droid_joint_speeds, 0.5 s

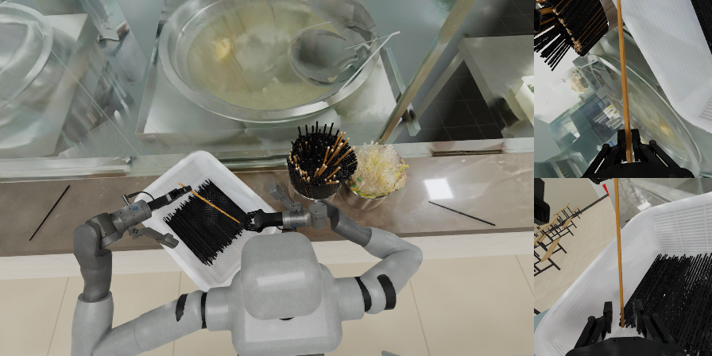R joints 29 46 -49 -130 79 32 10, 265 102 222, 7 99 -14, 88 -13 -46, 25. L joints 51 69 -81 -122 -3 -53 -50, 348 260 341, 58 -68 -45, 10 61 -79, 7. Camera -27 30 1112, 45 -2 -89, -9 -100 -2

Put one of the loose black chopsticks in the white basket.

[-0.15, 0.35, 0.15, 0.03, -0.09, -0.32, 0.65, 0.64, 0.00, 0.00, 0.00, 0.00, 0.00, 0.00, 0.00, 1.00]
